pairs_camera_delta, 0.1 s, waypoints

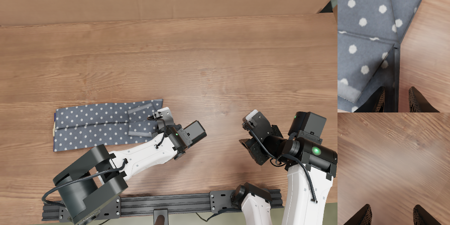R 242 79 686, -32 -10 94, 78 -60 20, 39. L -14 69 822, -17 -19 97, 95 -30 11, 26. Camera 828, 0 -30 -95

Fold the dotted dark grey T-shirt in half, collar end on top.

R: position x=+0 y=+0 z=+0 rotation rx=+0.0 ry=+0.3 rz=+0.1 grip=+1 | L: position x=-2 y=+2 z=+2 rotation rx=-0.8 ry=-0.1 rz=-0.1 grip=-1
